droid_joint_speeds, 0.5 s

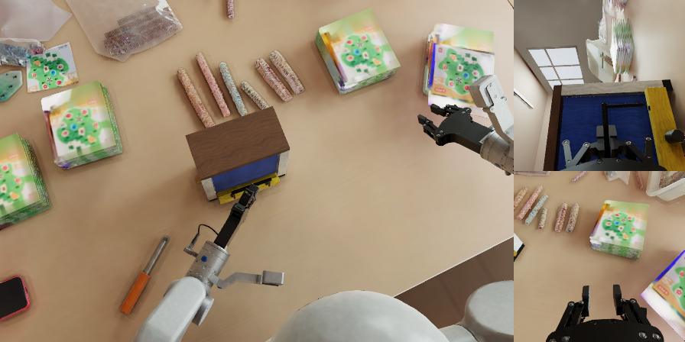R joints 37 107 -78 -115 80 -9 8, 388 -388 195, 77 30 -56, 37 -93 0, 29. L joints -6 37 60 -92 62 2 28, 376 -10 111, 66 -75 2, 1 -1 -100, 6. Camera 130 64 1126, 27 -9 -96, -32 -95 0

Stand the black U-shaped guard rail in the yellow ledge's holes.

[0.00, 0.00, 0.00, 0.00, 0.00, 0.00, 0.00, 0.59, -0.01, 0.00, 0.01, 0.00, 0.00, 0.01, -0.01, 1.00]
